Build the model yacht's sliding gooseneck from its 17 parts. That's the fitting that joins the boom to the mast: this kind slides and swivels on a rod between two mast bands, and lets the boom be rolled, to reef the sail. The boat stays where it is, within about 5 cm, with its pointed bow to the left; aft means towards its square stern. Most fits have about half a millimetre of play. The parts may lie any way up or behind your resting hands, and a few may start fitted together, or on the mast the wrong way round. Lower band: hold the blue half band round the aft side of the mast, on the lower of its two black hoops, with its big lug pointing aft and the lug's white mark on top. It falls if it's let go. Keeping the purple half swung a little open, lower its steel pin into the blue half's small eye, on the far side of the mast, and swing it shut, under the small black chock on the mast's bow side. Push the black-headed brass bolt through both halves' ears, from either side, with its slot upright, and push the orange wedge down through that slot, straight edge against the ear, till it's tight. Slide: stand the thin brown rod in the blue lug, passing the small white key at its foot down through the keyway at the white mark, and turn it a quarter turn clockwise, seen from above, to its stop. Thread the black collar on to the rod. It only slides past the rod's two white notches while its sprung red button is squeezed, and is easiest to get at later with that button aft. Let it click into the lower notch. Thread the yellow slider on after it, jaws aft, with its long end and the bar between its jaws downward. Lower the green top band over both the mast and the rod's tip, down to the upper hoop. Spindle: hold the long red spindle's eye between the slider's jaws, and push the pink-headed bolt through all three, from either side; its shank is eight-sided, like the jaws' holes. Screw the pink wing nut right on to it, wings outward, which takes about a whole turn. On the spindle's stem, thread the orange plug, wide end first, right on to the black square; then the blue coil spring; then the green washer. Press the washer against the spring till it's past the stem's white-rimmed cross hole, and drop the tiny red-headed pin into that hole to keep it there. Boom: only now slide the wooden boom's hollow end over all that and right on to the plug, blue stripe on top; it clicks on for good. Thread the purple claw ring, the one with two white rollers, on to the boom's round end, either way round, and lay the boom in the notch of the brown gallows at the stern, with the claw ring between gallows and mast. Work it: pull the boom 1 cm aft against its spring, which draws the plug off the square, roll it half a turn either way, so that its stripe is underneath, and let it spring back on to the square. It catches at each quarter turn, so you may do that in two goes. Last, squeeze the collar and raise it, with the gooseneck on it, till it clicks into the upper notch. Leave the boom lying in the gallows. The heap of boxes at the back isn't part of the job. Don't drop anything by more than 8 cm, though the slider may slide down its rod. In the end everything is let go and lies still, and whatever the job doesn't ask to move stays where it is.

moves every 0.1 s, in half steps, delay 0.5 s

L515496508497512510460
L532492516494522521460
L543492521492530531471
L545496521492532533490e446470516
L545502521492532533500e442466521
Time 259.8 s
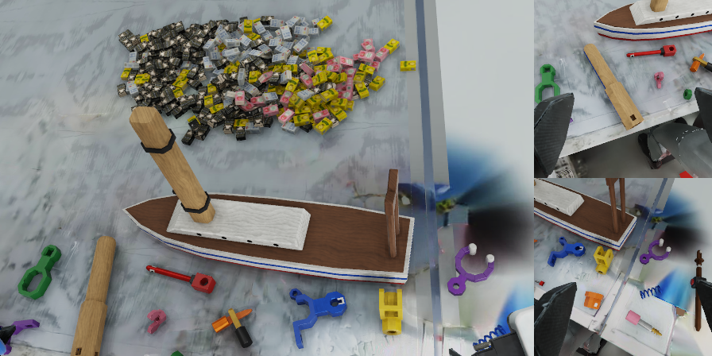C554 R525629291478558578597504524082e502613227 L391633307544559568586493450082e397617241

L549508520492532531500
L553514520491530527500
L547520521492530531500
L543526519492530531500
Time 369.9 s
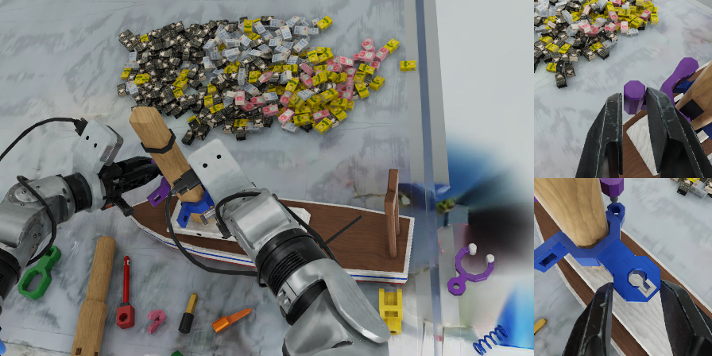C554 R453656351462570560585500553030e492609286 L431647365563549560569501427014e398611292

L500502500502500502490
L500504498
L500508498
L500514496
L500518496
L504516496
L504514498
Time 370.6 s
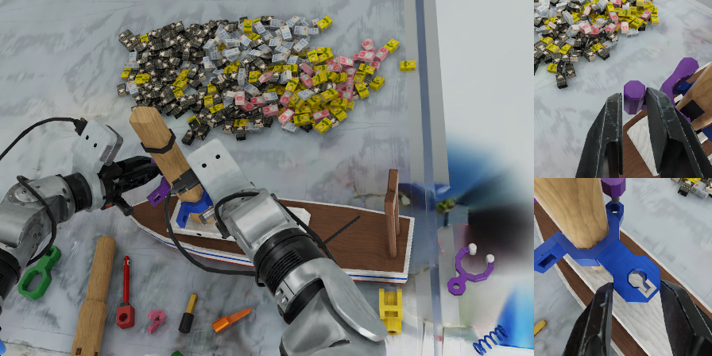C554 R453656351462570560585500553030e492609286 L431647365563549561569502428014e398611292

L504514498
L504516498
L504516496
L503518494
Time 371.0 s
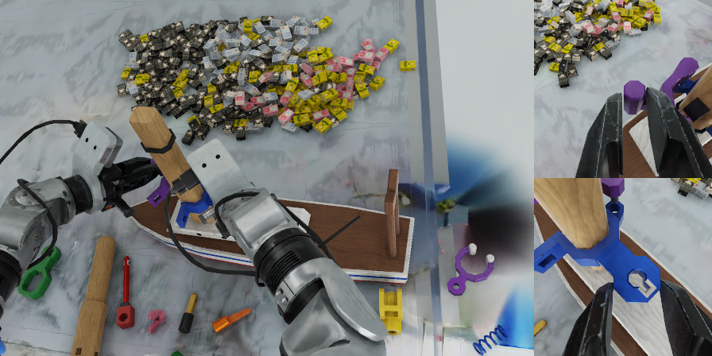C554 R453656351462570560585500553030e492609286 L430648365562548562570502428014e398611292

L503522494496502504490
L503526492496502504490
L501526492495502505490
L500500500500500500490
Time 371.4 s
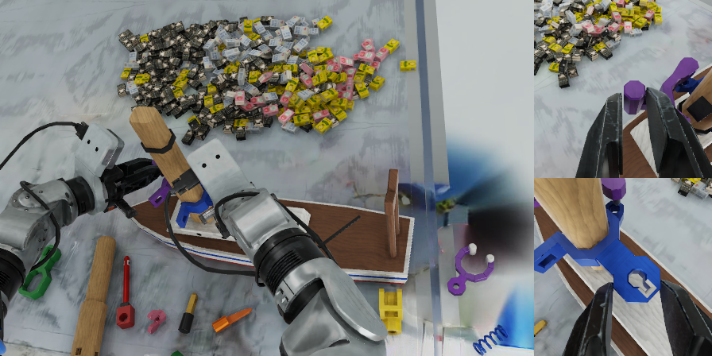C554 R453656351462570560585500553030e492608286 L430649366562547562569502428014e399611292

hold
hold
hold
L502504498
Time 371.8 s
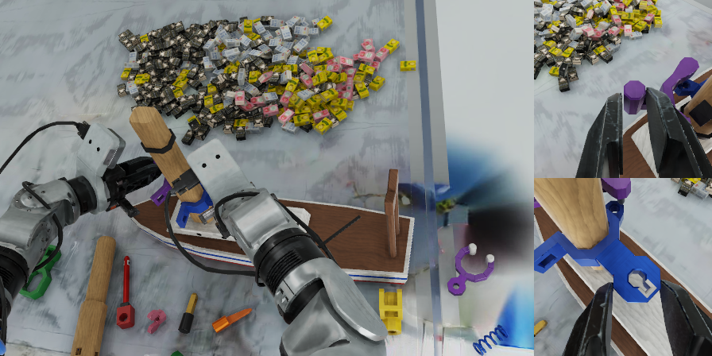C554 R453656351462570560585500553030e492608286 L431649366563546563569503428014e400611293

L500504498
L499502494500502504490
L501500492499500506490
L501500492499500506490
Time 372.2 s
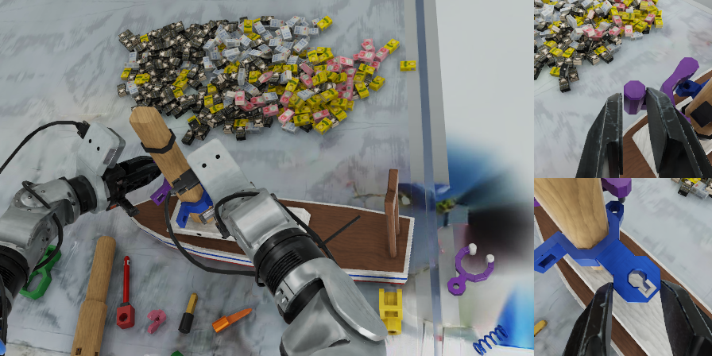C554 R453656351462570560585500553030e492608286 L431649367563546563569503428014e400611293

L503502494
L504504496
L502504498
L502504498
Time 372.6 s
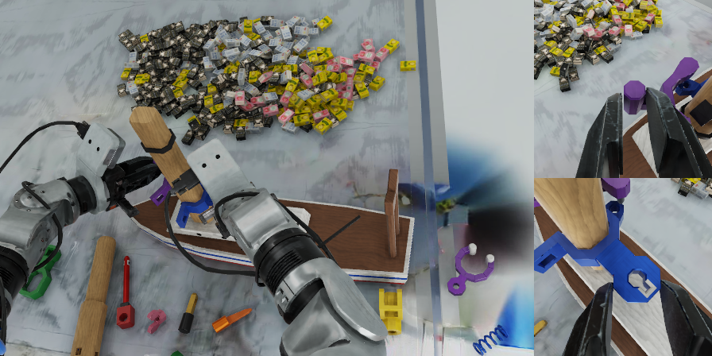C554 R453656351462570560585500553030e492608286 L430648366563546563569504428014e400611293

L502504498
L502504498
L502504498
L502504498
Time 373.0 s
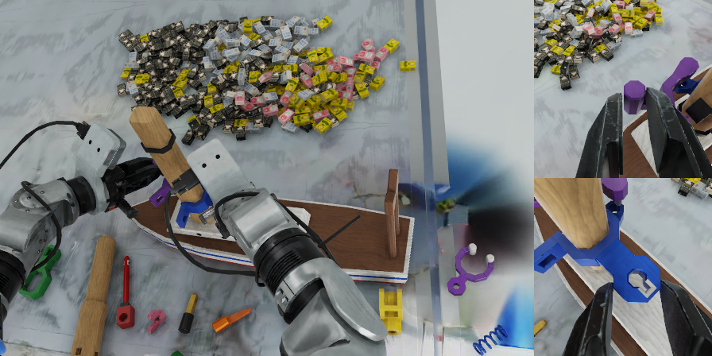C554 R453656351462570560585500553030e492608286 L430648366562547563569505428014e399611291

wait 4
L502498496
L501496494496500502490
L501496494
L500496498
L500496500
hold
hold
hold
